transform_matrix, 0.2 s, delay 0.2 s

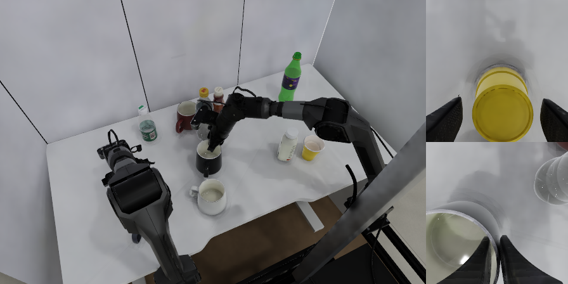R 373 56 107, 22 21 -95, 70 -71 1, 8. L 365 349 79, 25 3 -97, 13 -99 1, 69. Camera -176 293 921, 54 -24 -81, -40 -92 0
right matrix: 0.677 0.701 0.224 0.373 0.669 -0.713 0.210 0.056 0.307 0.007 -0.952 0.107; gripper: 0.008
left matrix: 0.959 0.125 0.253 0.365 0.123 -0.992 0.026 0.349 0.255 0.007 -0.967 0.079; gripper: 0.069

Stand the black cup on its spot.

right matrix: 0.737 0.635 0.233 0.359 0.605 -0.773 0.192 0.029 0.302 -0.001 -0.953 0.117; gripper: 0.000
left matrix: 0.960 0.125 0.252 0.365 0.123 -0.992 0.025 0.349 0.253 0.007 -0.967 0.078; gripper: 0.070
